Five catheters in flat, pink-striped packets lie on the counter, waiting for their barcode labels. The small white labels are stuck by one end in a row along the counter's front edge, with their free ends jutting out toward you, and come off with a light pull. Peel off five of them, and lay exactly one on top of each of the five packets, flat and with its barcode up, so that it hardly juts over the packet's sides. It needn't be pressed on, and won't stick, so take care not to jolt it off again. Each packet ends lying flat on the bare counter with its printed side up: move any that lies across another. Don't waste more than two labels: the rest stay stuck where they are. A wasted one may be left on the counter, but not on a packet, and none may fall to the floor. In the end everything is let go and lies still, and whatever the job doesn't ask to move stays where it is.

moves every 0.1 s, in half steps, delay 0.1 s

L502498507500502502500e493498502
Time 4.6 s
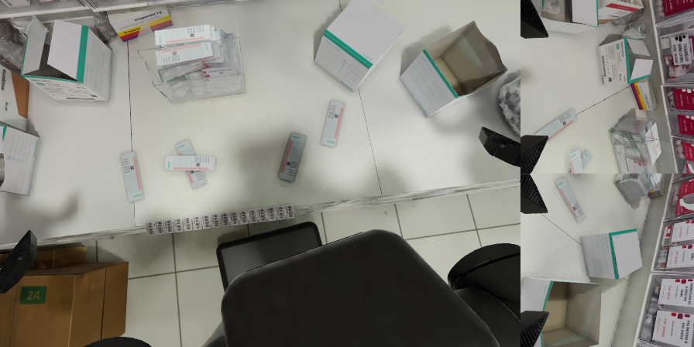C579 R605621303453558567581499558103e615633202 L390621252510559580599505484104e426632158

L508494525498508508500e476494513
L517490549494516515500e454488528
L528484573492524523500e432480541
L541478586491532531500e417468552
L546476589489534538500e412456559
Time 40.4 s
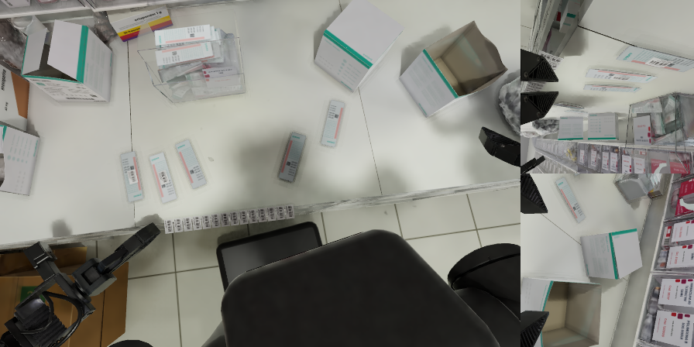C579 R605621303453558567581499558103e615633202 L440659247569529566524404517011e419606140

L488502474500510492500e480498514
L491502487499506496500e487500509
L497502495e495500505
hold
hold
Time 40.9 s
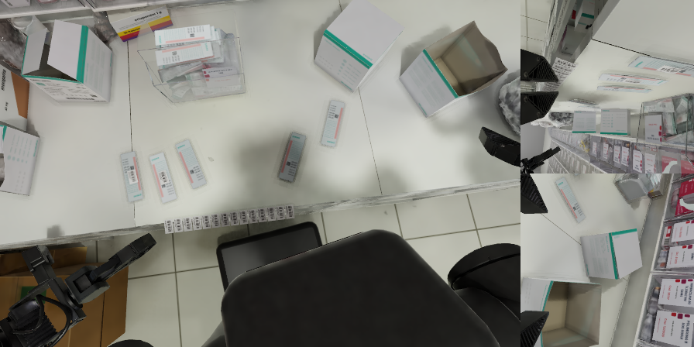C579 R605621303453558567581499558103e615633202 L438659242575526561520403516011e416606142

hold
hold
L501512502500500500520
L503524505500500502520
L505528505500500500515
L505526505500500500506e489500510
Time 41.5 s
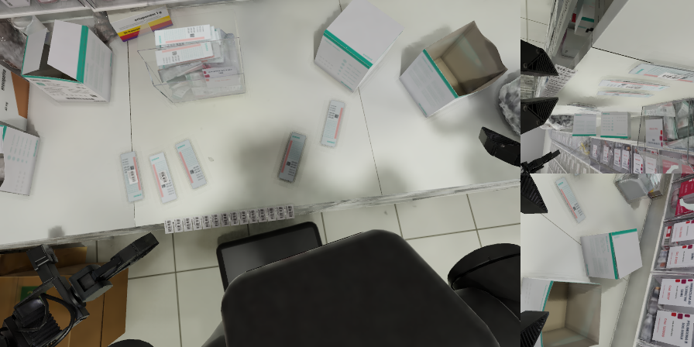C579 R605621303453558567581499558103e615633202 L438663242575526561520404517028e415606143

L502528507e489500510
L504526501
L509520506
L515514514
L520510519
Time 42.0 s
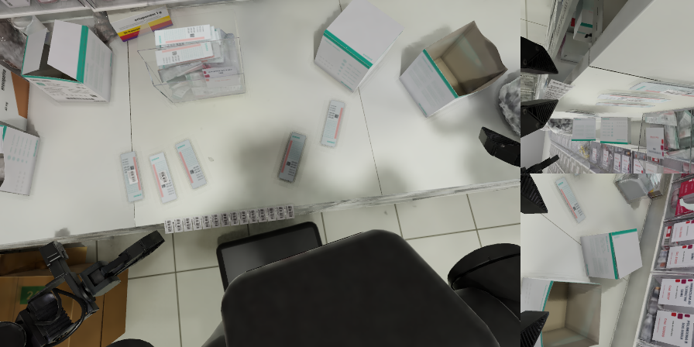C579 R605621303453558567581499558103e615633202 L440669243575527561521404517031e414608145

L522502522
L513498513
L505498505502500499470
L500500502500500500470
L500500502500500500478
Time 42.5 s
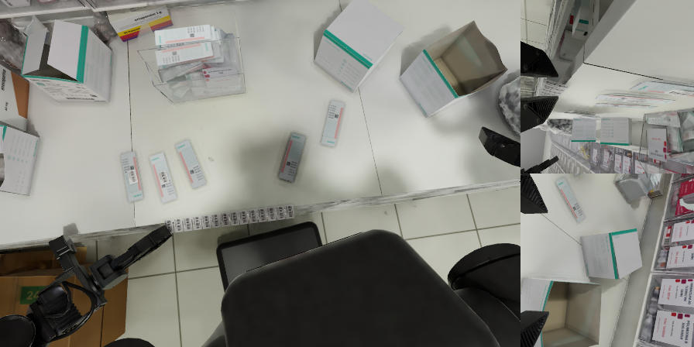C579 R605621303453558567581499558103e615633202 L443670246575526561520404517014e415610146

hold
hold
hold
hold
L498482501495494503500
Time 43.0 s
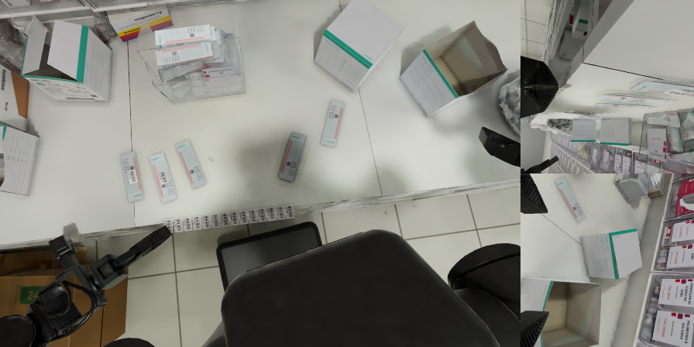C579 R605621303453558567581499558103e615633202 L443669246575526561520403517000e415610146

L498466501492488508500
L508454527487480513500
L521454550480474516500
L529450560479472518500
L531452559479474518500
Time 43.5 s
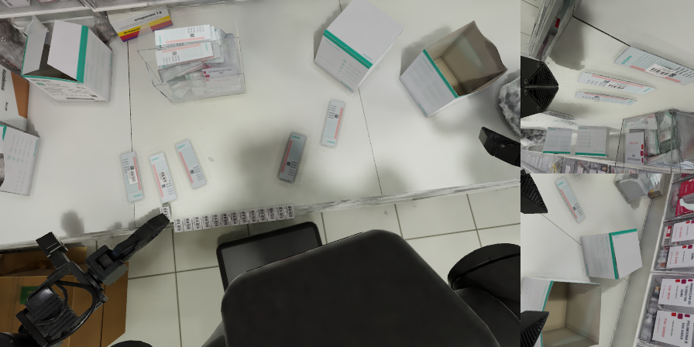C579 R605621303453558567581499558103e615633202 L444661255560542568527409532000e419605140

L525468531490486508500
L515486506
hold
hold
hold
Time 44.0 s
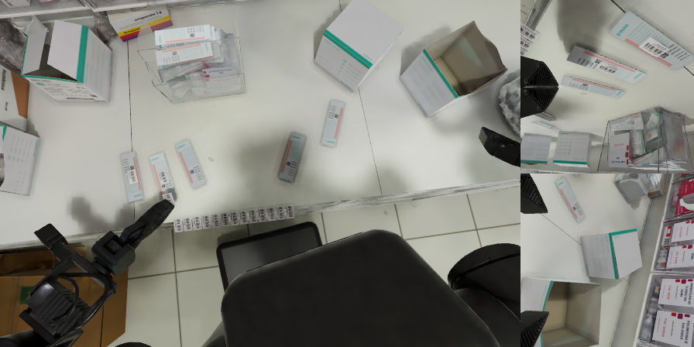C579 R605621303453558567581499558103e615633202 L448655261552549570529413540000e420604138

L503502511e497508505
L513506546500496502500e483532527
L528506587501494502500e468556554
L542500607501496502500e457566574
L545496602497498503500e453562585
L542492582497500503500e458546578
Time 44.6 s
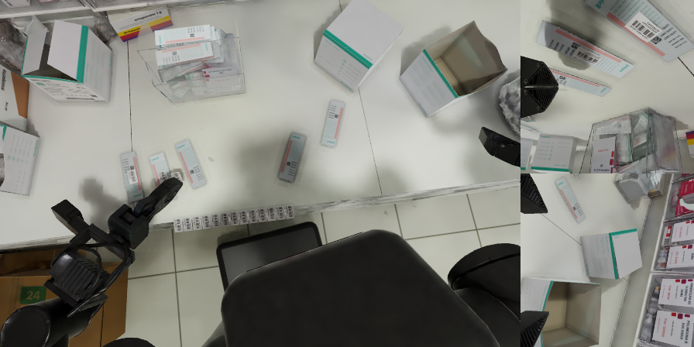C579 R605621303453558567581499558103e615633202 L451659277546553571528415545000e415612147

L530488553499500504500e472528555
L517490525e488512526
L508492508
hold
hold
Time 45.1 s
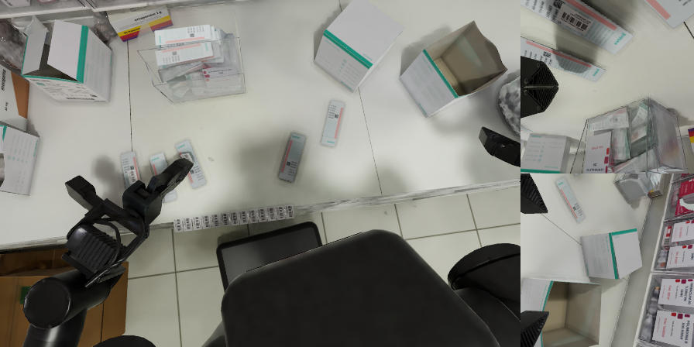C579 R605621303453558567581499558103e615633202 L456658286544555571529416546000e410618156

hold
L500512498
L500524498
L501532496
L501530496499502498500
L500520498
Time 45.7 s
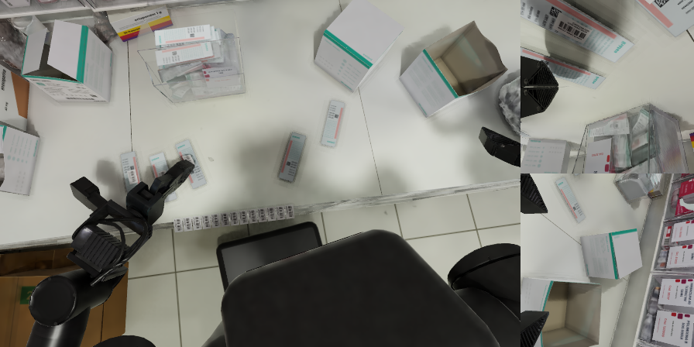C579 R605621303453558567581499558103e615633202 L456662285545555571530416546000e411618156

L498512500
L500506500502500500514
L500502500500500500511
L502502499500500500510
hold
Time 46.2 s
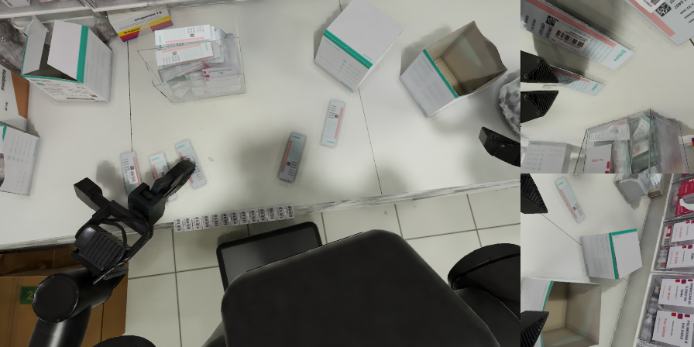C579 R605621303453558567581499558103e615633202 L456665285545555571530416546010e411618156

hold
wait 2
L495500488
L487500478
L483502475
L482490473
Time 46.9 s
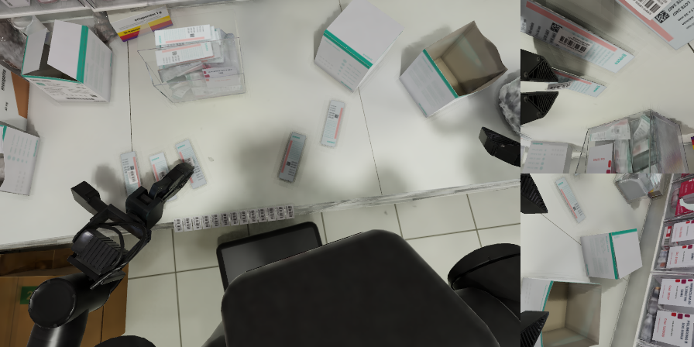C579 R605621303453558567581499558103e615633202 L455664284545554571530416545011e411617155

L482474471
L449456465498500500534
L419444460498500500534
L397442459499498504540
L397440457499496504540
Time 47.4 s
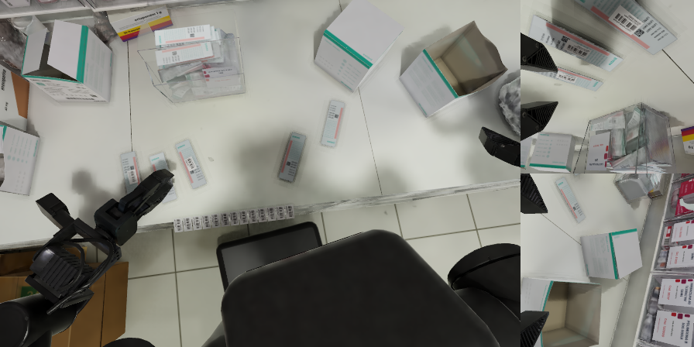C579 R605621303453558567581499558103e615633202 L446655276547553570529415545036e412609148

L395440458499496504540
L397440459500498502540
L397440459500498502532
L396440461499498504520
L435464478499498504509
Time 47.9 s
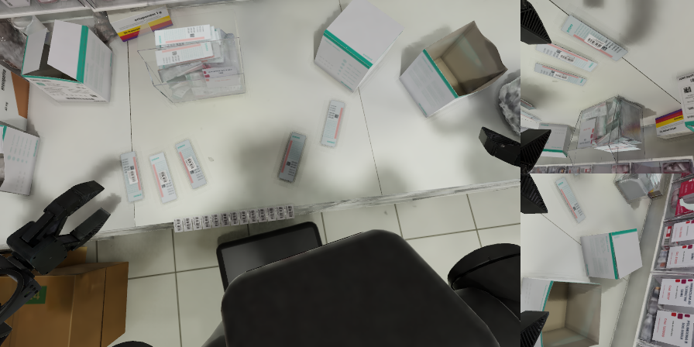C579 R605621303453558567581499558103e615633202 L420637264547553571529415545098e412599143

L475490494
hold
hold
hold
R496504501e500498498
R485512501498494501500e503496495
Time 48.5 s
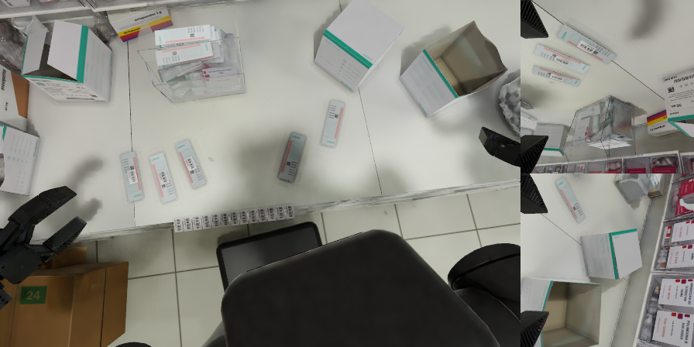C579 R605621303453558567581499558103e615632202 L415634262545554571529416545104e410597143

R467524498493488502500e506492491
R451538497489484502500e510486486
R434550492488480505500e511482478
R417558484486476509500e512478474
R410566474483474512500e515472473
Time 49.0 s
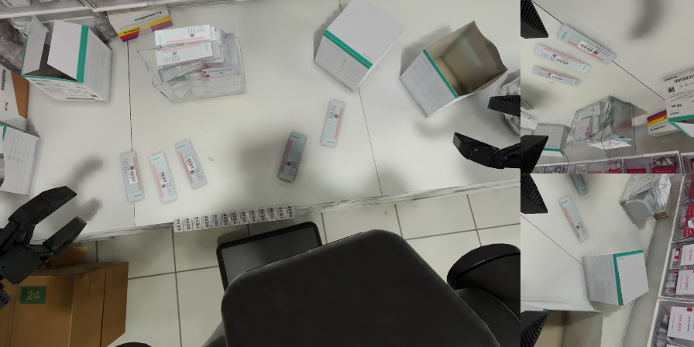C579 R593629303443559557573505568103e617630199 L415634262545554571529416546104e410597143

R396568463480474516500e517468471
R389568448476476521500e518464469
R384562437474478524500e518462467
R384556427470484530500e516458467
R384546417467488533500e517456465
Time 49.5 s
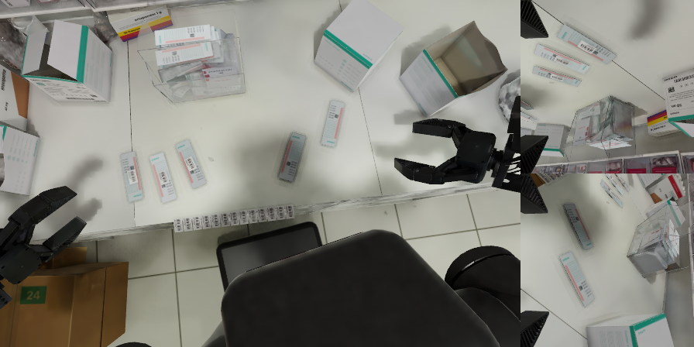C579 R569642294425556535556527578103e621623193 L415634262545554571529416546104e410597143

R392536412462494536500e514454466
R400526412461500536500e516452469
R411520417457508535500e513450470
R423514420451512533500e513450472
R435512427448516529500e513452479
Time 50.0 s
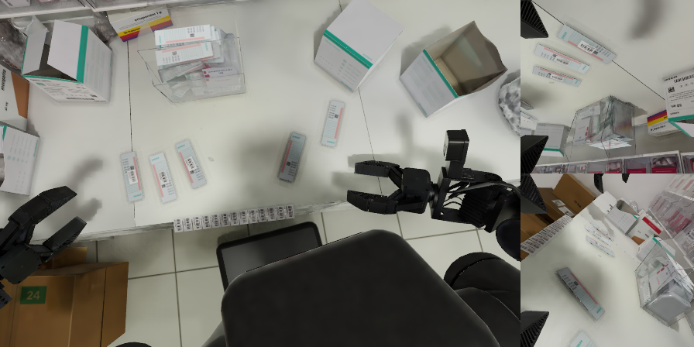C579 R539649272408534519538569562103e625611184 L415634262545554571529416546104e410597143

R448512434447518524500e511452480
R459512441447520522500e511454482
R470516447449520516500e508458485
R477518451452518513500e507464489
R483518459456514510500e506470493
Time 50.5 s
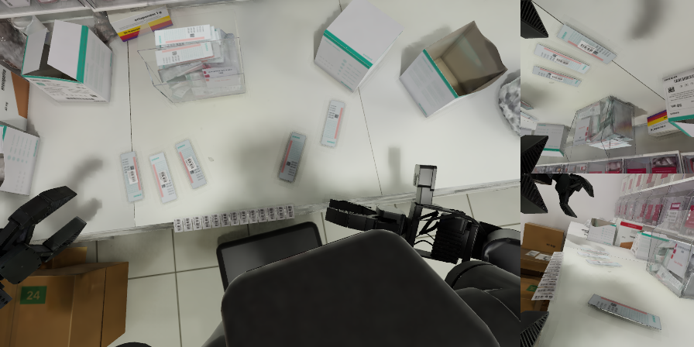C579 R528651259406524523529594519103e627600180 L415634262545554571529416546104e410597143

R490518467464512506500e505476495
R494514476474508504500e503480497
R496508483485504503500e502488499
R498506491494502501500e500494498
hold
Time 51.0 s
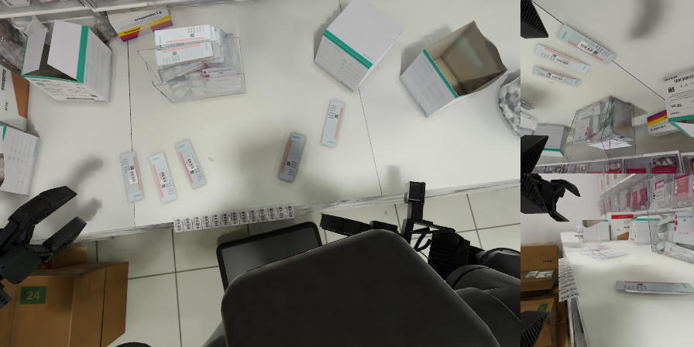C579 R526653253406525525525597494103e628595179 L415634262545554571529416546104e410597143

hold
hold
hold
R498512501500500500464
R493524502500500500463
R493528502500500500468
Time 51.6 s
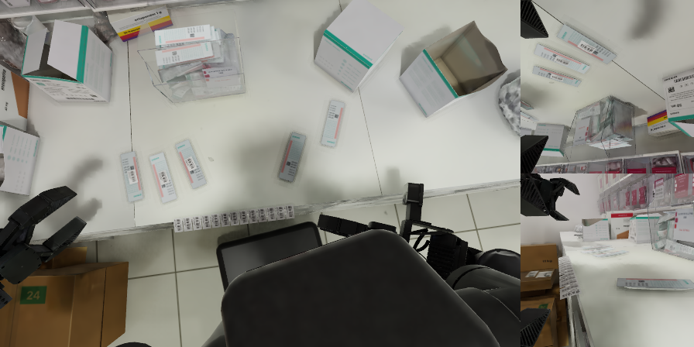C579 R525655253407526525525597494091e628596179 L415634262545554571529416546104e410597143

R491528502500500500484
R493524504
R493524504500500500463
R493526504500500500464
R491528504500500500472
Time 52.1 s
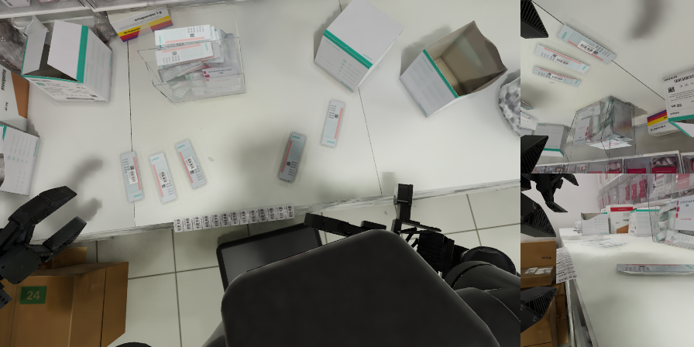C579 R524662253407526525526596493050e627602181 L415634262545554571529416546104e410597143

R491528504500500500489
R491524504
R486518505
R482514508
R475508508
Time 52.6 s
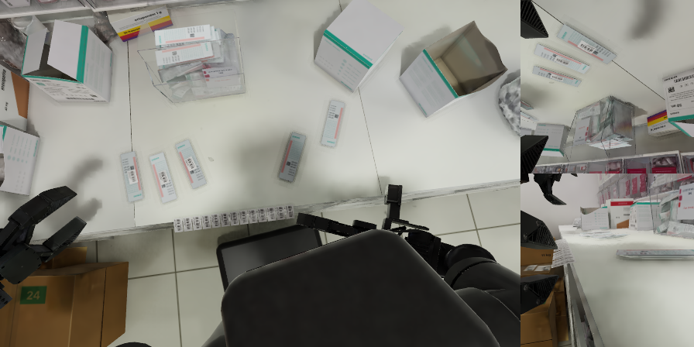C579 R522668254407527525526596493031e625606182 L415634262545554571529416546104e410597143

R471504509
R482500508
R493498504500500502469
R500500502500500500469
R500500500500500500478
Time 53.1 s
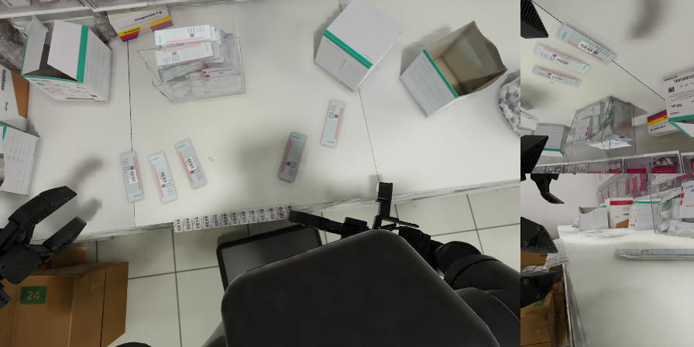C579 R517669255407527525526596493013e623611183 L415634262545554571529416546104e410597143

hold
hold
hold
hold
R500482500497506495500
R500466500496512491500
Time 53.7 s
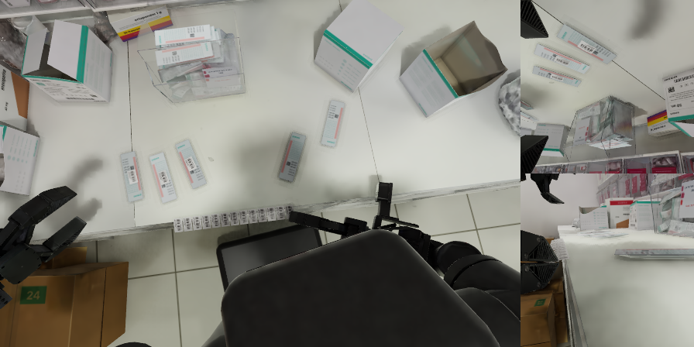C579 R517669255407526525526596493000e623611183 L415634262545554571529416546104e410597143

R518444537495516486500
R536436572492518484500
R546432591495518480500
R544434589496518481500
R544432591496518481500
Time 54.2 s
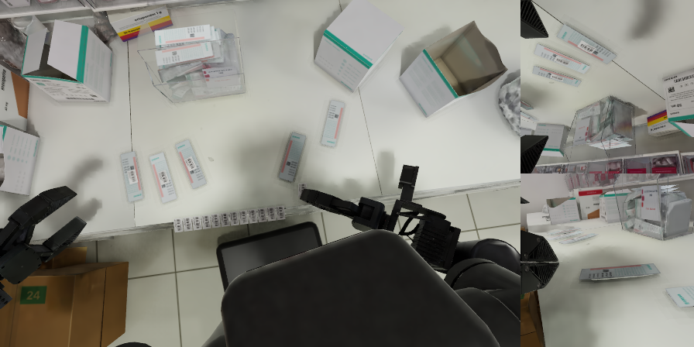C579 R524655269417542536537591480000e626605181 L415634262545554571529416546104e410597143

R544430591496518483500
R524454555500508490500
R505482520
Re496508499
Re495506495
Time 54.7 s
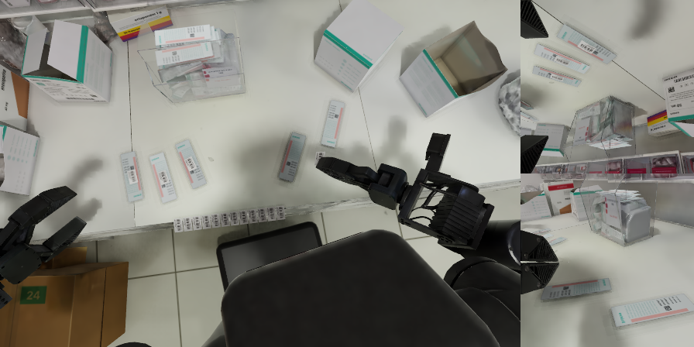C579 R531645283425550542543586474000e630605188 L415634262545554571529416546104e410597143

hold
hold
hold
R506508510e501508506
R519528540499502498500e505524530
R537546579499504496500e510542562
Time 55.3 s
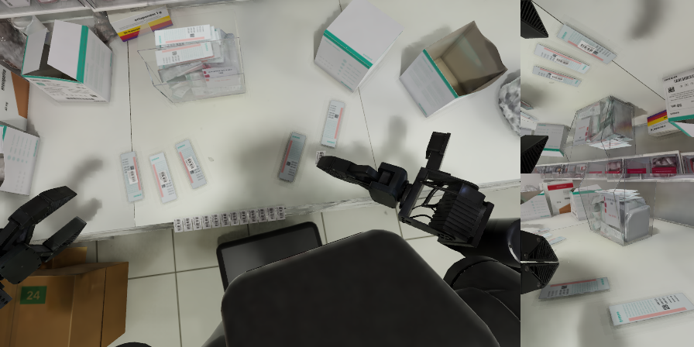C579 R532647285425551542543586474000e630607190 L415634262545554571529416546104e410597143

R549552611499506496500e512548585
R557546623499506494500e510544593
R553530614501506494500e508532586
R534512580e504518559
R514502536e502508527
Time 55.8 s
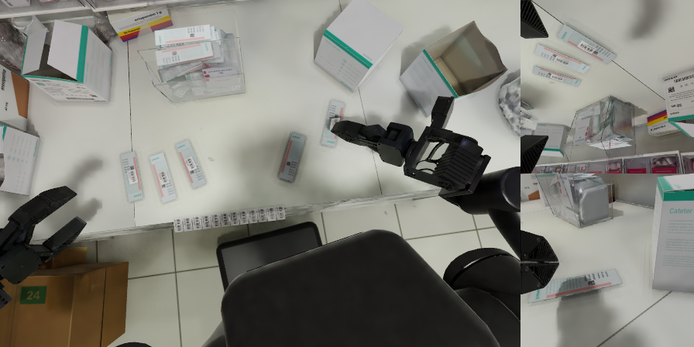C579 R544658309429554545545584470000e632615206 L415634262545554571529416546104e410597143

R502498509
hold
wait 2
R498512501
R498524501
R498530500498502500500
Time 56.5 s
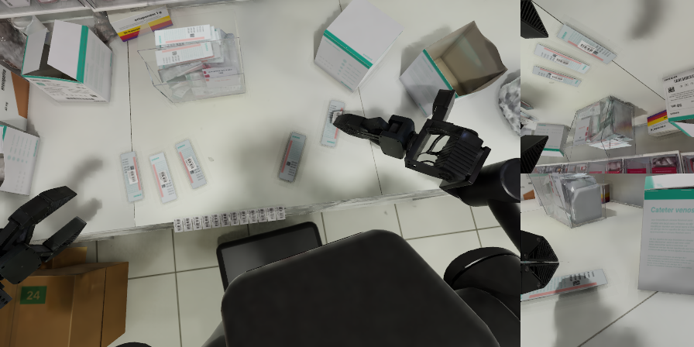C579 R545658312429554546545584471000e632616210 L415634262545554571529416546104e410597143

R498528500
R498520500
R500512500
R500504500502500499514
R500502500502500499511
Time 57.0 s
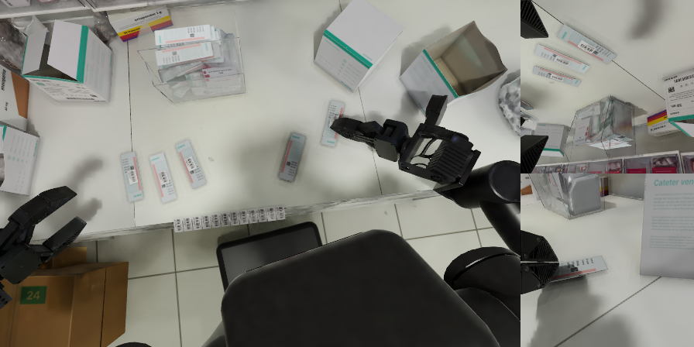C579 R544664312430555546546584470001e631618210 L415634262545554571529416546104e410597143

R498500500500500500509
hold
hold
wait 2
R510500492
R520500486
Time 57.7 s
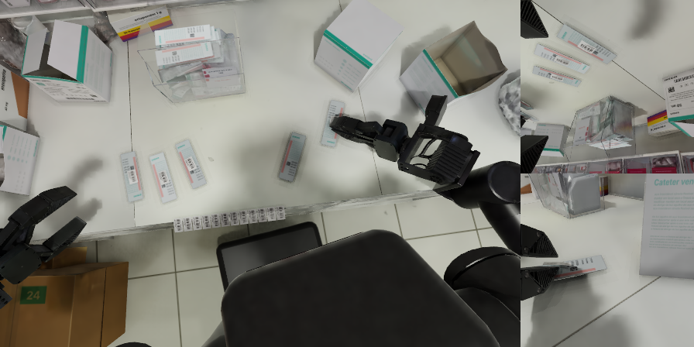C579 R545664312430555546546584470011e631618209 L415634262545554571529416546104e410597143

R524500485
R527486484
R528472484
R500454457504486509500
R469442431506474518500
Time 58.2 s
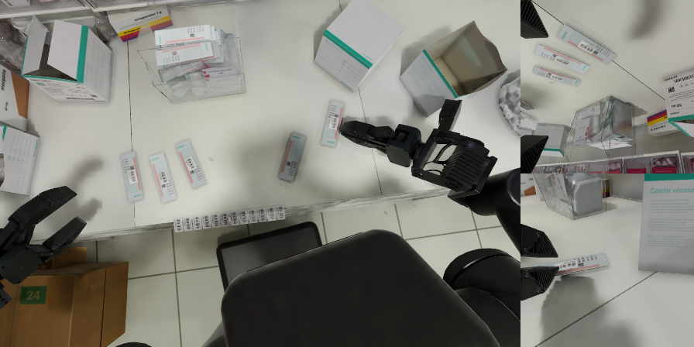C579 R549660307428553545545585471011e632614204 L415634262545554571529416546104e410597143

R458440420507470520500
R455438421507468520500
R476464455503482511500
R497490489
hold
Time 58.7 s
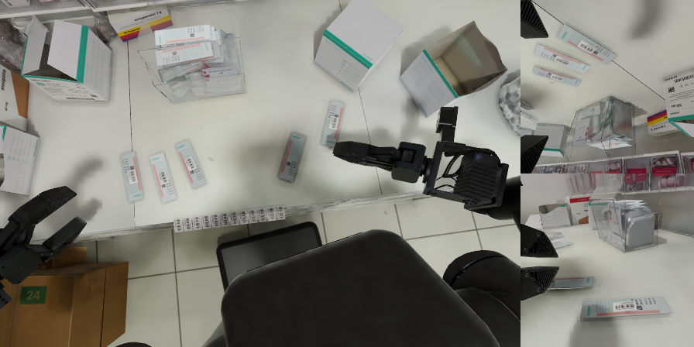C579 R540648291413540530537591485011e633610201 L415634262545554571529416546104e410597143

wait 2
R497502489502498500500e494506490
R485512461505494505500e476522470
R466524428508488508500e453540446
R448534399507484512500e431552430
R433532385504482515500e411556425
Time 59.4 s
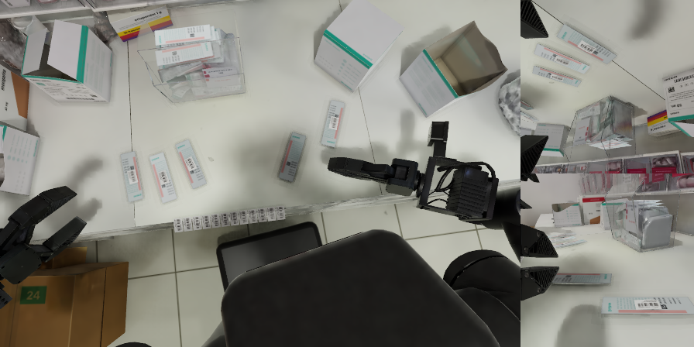C579 R536652281411537526536593491011e627615194 L415634262545554571529416546104e410597143

R423530383503482515500e400552429
R423522395501482515500e402544439
R434512416499486514500e416534457
R456504450498492510500e444520474
R480498481e476508490
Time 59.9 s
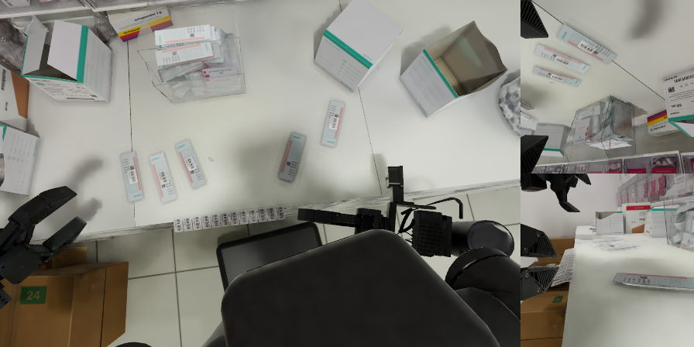C579 R520659255405527512527596497011e606626179 L415634262545554571529416546104e410597143

R494500499
hold
hold
hold
hold
R498512500500500500520
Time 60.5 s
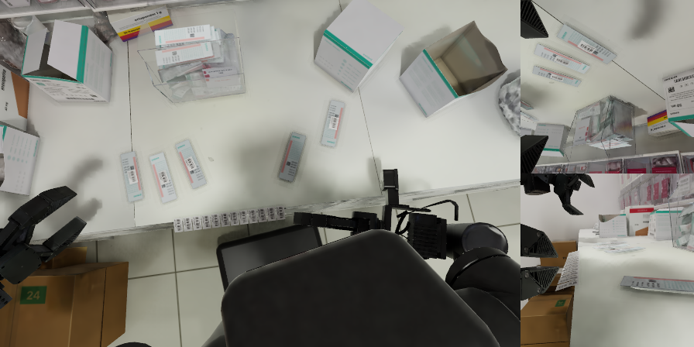C579 R518659254404526511526597497011e604627179 L415634262545554571529416546104e410597143

R496524499500500500520
R494526501500500502515e516492504
R492526500500500502506e529486507
R494530492
R493524494
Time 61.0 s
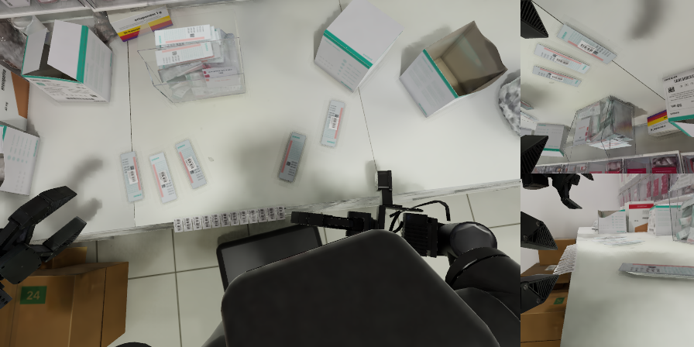C579 R517665254404526511526597497030e606627180 L415634262545554571529416546104e410597143

R487516501e522492510
R481512504e526492512
R474510496
R469504499
R481500504
